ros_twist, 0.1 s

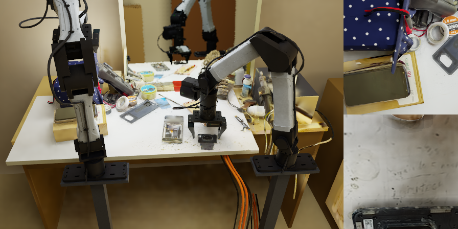R 172 -74 14, -1 -1 -100, -12 -99 1, 90. L 274 353 321, 47 -1 -88, 0 -100 1, 98. Camera -772 121 788, 81 -6 -58, -7 -100 0

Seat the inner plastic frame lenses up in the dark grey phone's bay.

right_twist: {linear: {x: -0.004, y: 0.000, z: 0.001}, angular: {x: 0.00, y: -0.02, z: 0.00}}
right_gripper: {position: 0.086}
left_twist: {linear: {x: 0.000, y: 0.000, z: 0.000}, angular: {x: 0.00, y: 0.00, z: 0.00}}
left_gripper: {position: 0.098}
